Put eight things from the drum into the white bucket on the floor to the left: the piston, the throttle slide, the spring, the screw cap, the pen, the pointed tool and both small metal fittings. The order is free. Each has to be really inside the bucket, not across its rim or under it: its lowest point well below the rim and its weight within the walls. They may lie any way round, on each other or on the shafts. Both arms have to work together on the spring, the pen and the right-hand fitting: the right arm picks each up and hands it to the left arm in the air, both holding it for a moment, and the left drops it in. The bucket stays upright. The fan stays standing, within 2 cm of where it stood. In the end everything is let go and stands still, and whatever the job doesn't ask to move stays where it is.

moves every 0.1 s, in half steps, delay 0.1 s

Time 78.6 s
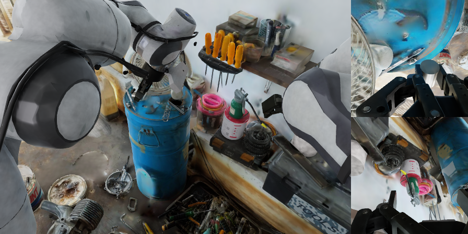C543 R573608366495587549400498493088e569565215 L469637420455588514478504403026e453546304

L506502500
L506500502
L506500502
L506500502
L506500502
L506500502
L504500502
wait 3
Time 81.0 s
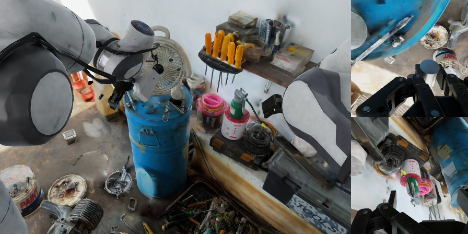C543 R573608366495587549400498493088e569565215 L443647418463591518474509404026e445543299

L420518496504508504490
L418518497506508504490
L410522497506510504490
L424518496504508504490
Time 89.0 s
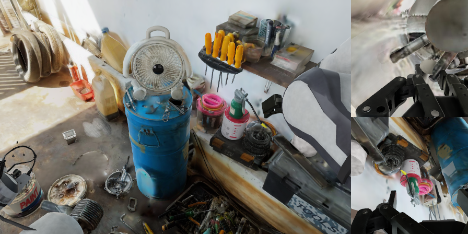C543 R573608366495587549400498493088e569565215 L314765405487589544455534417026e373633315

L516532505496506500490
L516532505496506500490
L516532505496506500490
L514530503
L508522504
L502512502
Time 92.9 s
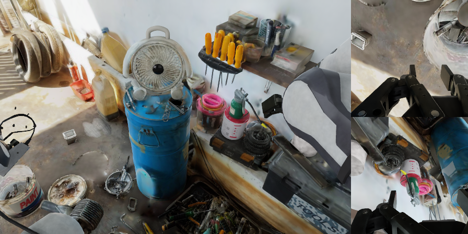C543 R573608366495587549400498493088e569565215 L331716411488589544452533419042e382584314

L633380481492508502500
L631382479490512505500
L629386477490512505500
L629390475488514505495
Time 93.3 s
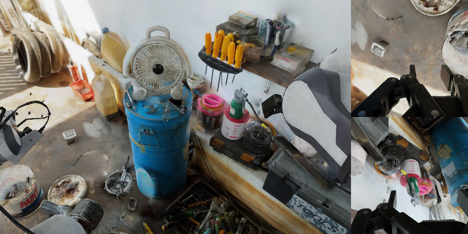C543 R573608366495587549400498493088e569565215 L350700413489590542446530422042e394568313

L629392475486516505495
L629394477486518505493
L629394481486518505500
L631398483488518507500
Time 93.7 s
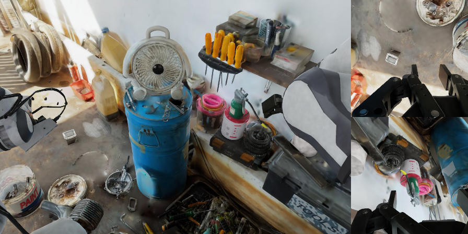C543 R573608366495587549400498493088e569565215 L368685414490592538438524426035e409555310

L631402483488520507500
L633408485488522507500
L633412485486522509500
L619424485488520509494
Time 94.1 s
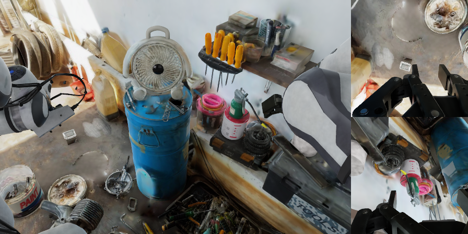C543 R573608366495587549400498493088e569565215 L388671416491594534430518431035e422547304

L606436488490520507494
L594446489490518507494
L563464486492514504500
L565466488494512504500
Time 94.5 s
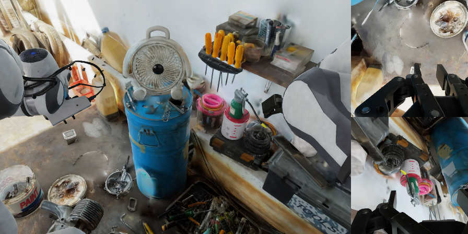C543 R573608366495587549400498493088e569565215 L403662416491595530424513437029e429544299

L570464494494514504500
L584458497492516506500
L570464496494514504500
L572460500494512504500
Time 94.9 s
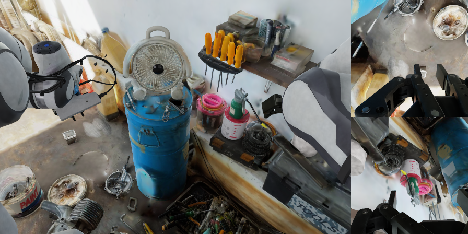C543 R573608366495587549400498493088e569565215 L413658416492596528420510441029e433542296

L574460502494514504500
L582458505492514506500
L568466504494512504500
L572466506494512504494
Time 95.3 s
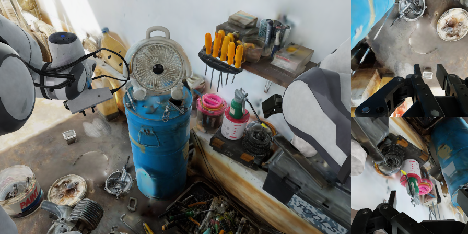C543 R573608366495587549400498493088e569565215 L424653418491596526417507445029e436541295

L574466506494514504494
L585462507494514504494
L568468504494512504500
L572468506494512504500
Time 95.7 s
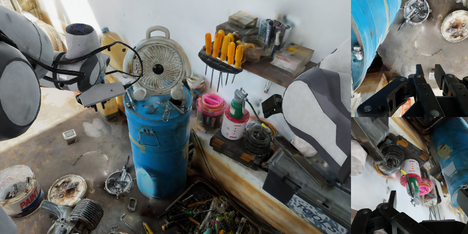C543 R573608366495587549400498493088e569565215 L435649419491597524414505449023e438541294

L576468506494512504500
L587466509494514504500
L573474508496512504500
L571478510496510502500
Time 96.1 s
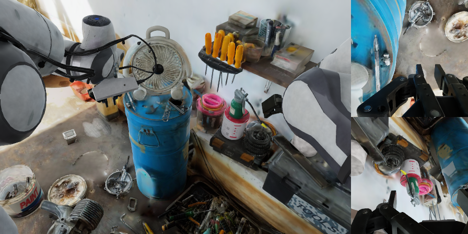C543 R573608366495587549400498493088e569565215 L445645420490597523412502453023e440541294

L567482510496510502500
L565486512496508502500
L563488515496508500500
L553494513496508500500
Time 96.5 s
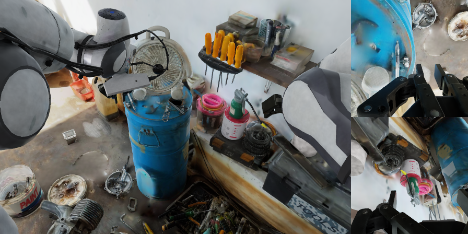C543 R573608366495587549400498493088e569565215 L454641421489597522411500455023e441541295

L545500514496508500500
L539502514496506500500
L537504514496504498500
L537502512496504498500
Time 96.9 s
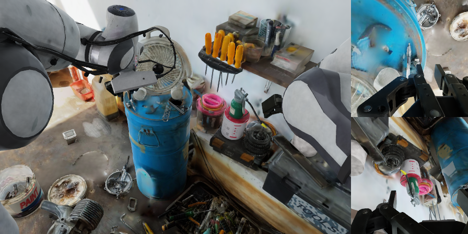C543 R573608366495587549400498493088e569565215 L458640422489597522410500456023e442542296

L535502512496504498500
L535502510498506498500
L535502510498506498500
L529504508
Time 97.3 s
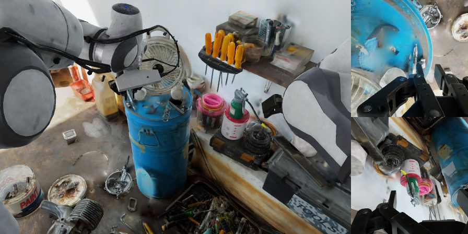C543 R573608366495587549400498493088e569565215 L461639422489597522410500456023e442542296

L523504509
L518506507
L516506507
L516506505
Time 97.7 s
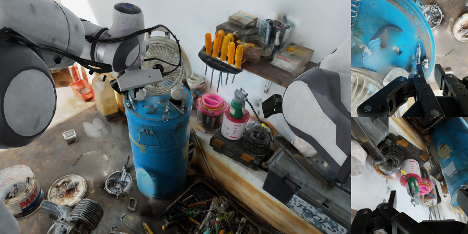C543 R573608366495587549400498493088e569565215 L462639423490597522410500456023e442542297

L516506505
L516506505
L516506505
L516506505
L514506505
L510504505
L504502504
hold
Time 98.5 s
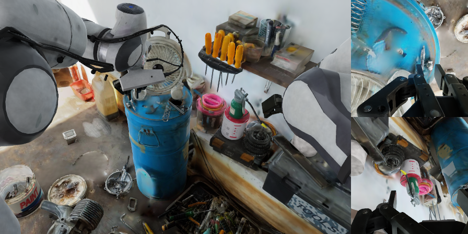C543 R573608366495587549400498493088e569565215 L464640423490597521410500457023e442543298

hold
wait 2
L498520496
L498538494
L498542494
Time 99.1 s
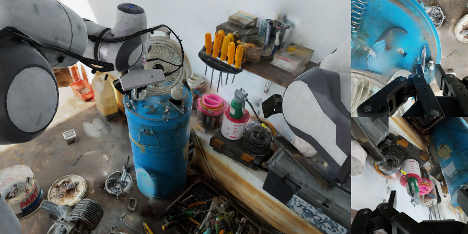C543 R573608366495587549400498493088e569565215 L463642423490597520409500458023e442543300

L500548496
L500544496
L500540496
L498532496
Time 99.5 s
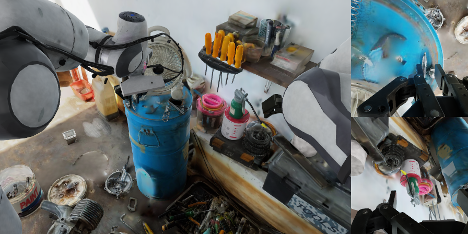C543 R573608366495587549400498493088e569565215 L464648423490598519409499459023e441544302

L498528498
L496524498504496500500
L498524498504496500500
L498522498504496500500
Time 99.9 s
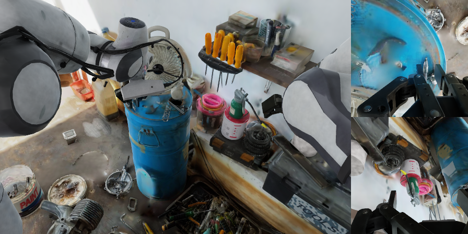C543 R573608366495587549400498493088e569565215 L464650423490598519409499460023e441545303

L498522498504496500500
L498522498504496500500
L498518496504496498500
L500514496504496498500
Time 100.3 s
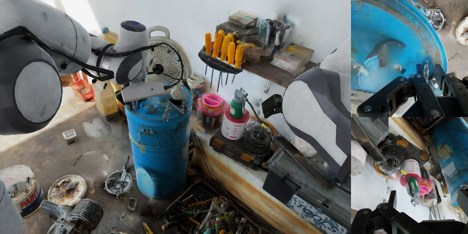C543 R573608366495587549400498493088e569565215 L464652423490598519408499460023e441545304

L498510496504494498500
L498508494504494500500
L498508494504496500500
L498508494504496500500
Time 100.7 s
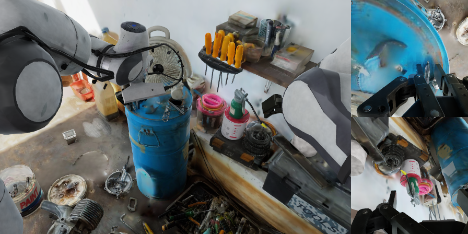C543 R573608366495587549400498493088e569565215 L464653423490598519409499459023e441545304

L496508494504496498500
L496508496504496498500
L496508496504496498500
L496508494
L498508494
L498508494
L498508494
L496514494
L496520494
L496518494
L496514492
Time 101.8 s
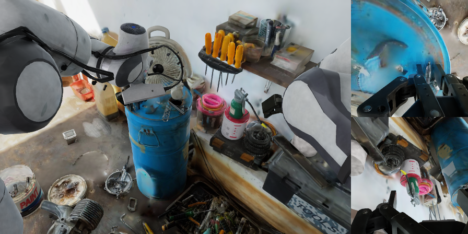C543 R573608366495587549400498493088e569565215 L464654424491597521409500459023e441545304

L494512494502496500477
L494512494502496500477
L494512494502496500478
L498512492500496500492
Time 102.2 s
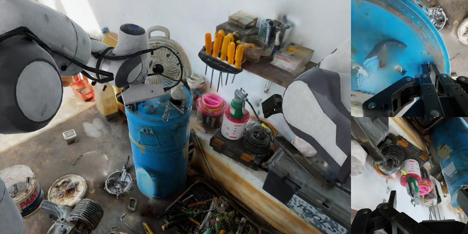C543 R573608366495587549400498493088e569565215 L463654424490597521409500459008e441545304

L500512492500498500493
L500512492500498500493
L500512492500498500493
L500512492
L500512492
L500512492
L500512492
L500496492
L500482492
L491460490
L483438487
L473432483
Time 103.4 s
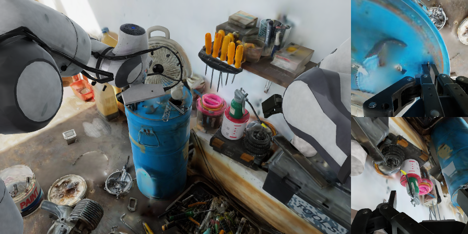C543 R573608366495587549400498493088e569565215 L463652424490597521409500458007e441545303

L467436480
L469450476
L471464476
L475474475
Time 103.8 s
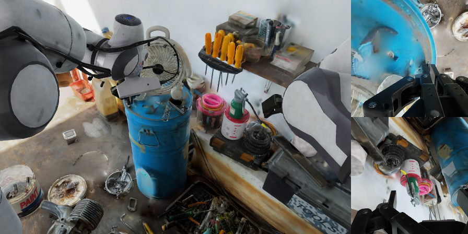C543 R573608366495587549400498493088e569565215 L458646424488597522410499457007e441543300

L478478473
L480478473
L482476471
L482474471
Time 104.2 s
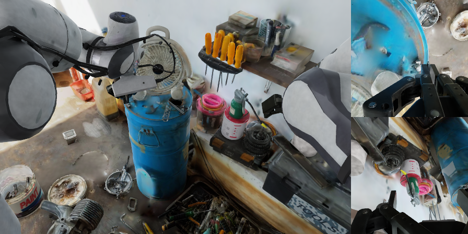C543 R573608366495587549400498493088e569565215 L456645423488597522410499457007e441543299

L486476473
L491480474
L495484476
L497486478
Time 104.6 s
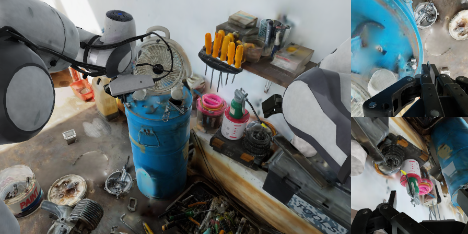C543 R573608366495587549400498493088e569565215 L454644422488597522410499457007e441542297

L499486478
L499484480
L499484480
L499484480
L499484480
L499484480
L497486482
L497490484
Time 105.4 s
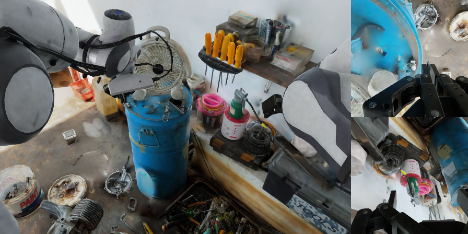C543 R573608366495587549400498493088e569565215 L454642421490597521410500457007e441542296

L497494490
L500500496
hold
L504504502
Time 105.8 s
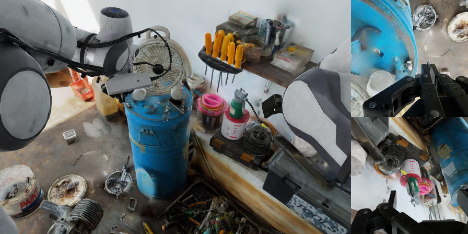C543 R573608366495587549400498493088e569565215 L453641419490597521409500457007e442541294

L504504504
L504504504
L504504504
L504504504
L504502504
L504502504
L504502504
L478516499498506500493
L452530493494512500493
L435536490494512500493
L423542488492516500493
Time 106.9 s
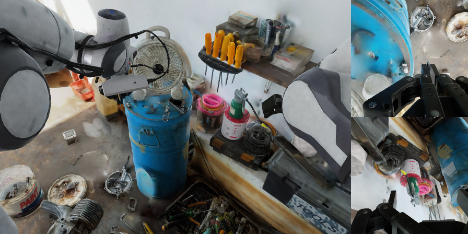C543 R573608366495587549400498493088e569565215 L447645417490598518407497462007e440541294

L421544490494518500493
L421546490492520500493
L446536497496514500493
L446538499494516500493
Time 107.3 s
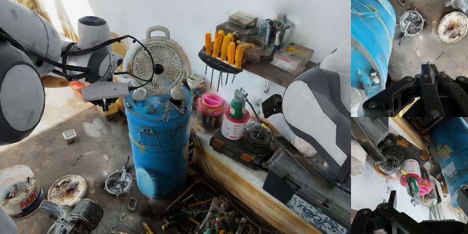C543 R573608366495587549400498493088e569565215 L436649414490599514405495470007e439541294

L444544501494520498493
L432552500492524498493
L446546507494518498493
L442548507492518498493
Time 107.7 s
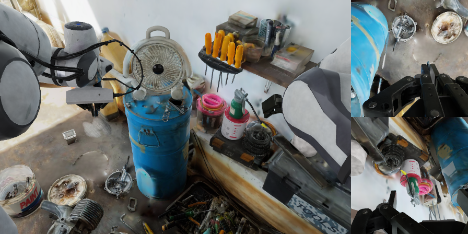C543 R573608366495587549400498493088e569565215 L426654411491599511402493480007e437542295

L440550507492520500493
L430554504490524501493
L444546509492518500493
L440548509490520501493
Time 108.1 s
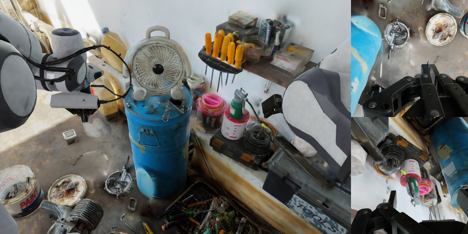C543 R573608366495587549400498493088e569565215 L416659408492599506401492490007e434543297

L434550510490524501493
L422552508488528503493
L437544514490522503493
L433546514488522503493
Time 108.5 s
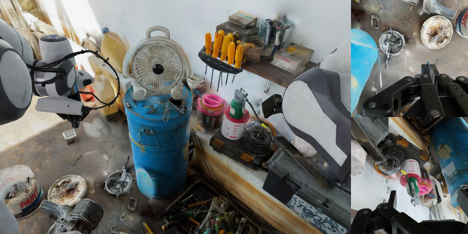C543 R573608366495587549400498493088e569565215 L407664406493600502400493502007e431544300

L429548512486526505493
L416554507484530507493
L428546510488524507493
L424550510486524507493
